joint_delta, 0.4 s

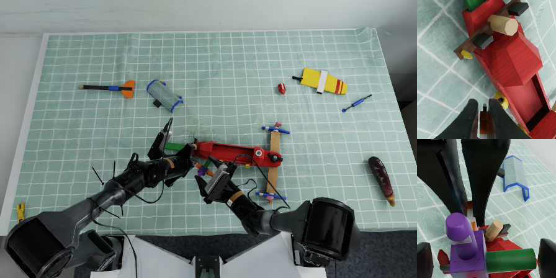R joints 70 100 -21 35 -60 -43, 226 4 100, 74 59 -32, 66 -54 52, 71. L joints -40 84 -41 -31 17 -63, 247 45 96, 35 -48 -80, 64 -50 58, 6. Camera 6 0 928, 36 -1 -93, -2 -100 0

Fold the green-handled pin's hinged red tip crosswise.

R524472529523492496500 L500500500500500500494
